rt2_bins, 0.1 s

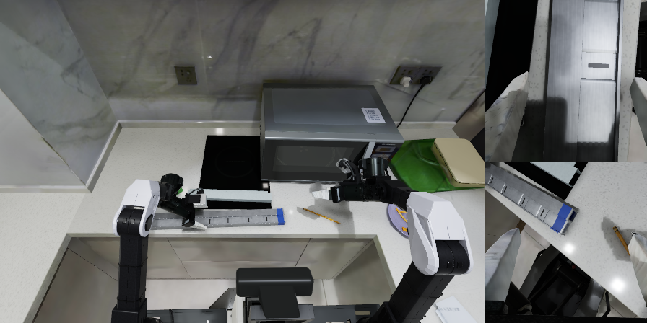R 388 -220 179, 41 66 -63, 48 -75 -46, 93. L 372 203 29, 3 -67 -74, -100 -4 0, 82. Camera -62 58 885, 64 -1 -77, -1 -100 0

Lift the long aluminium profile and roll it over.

0 128 128 128 128 128 128 16 128 125 125 128 128 128 44
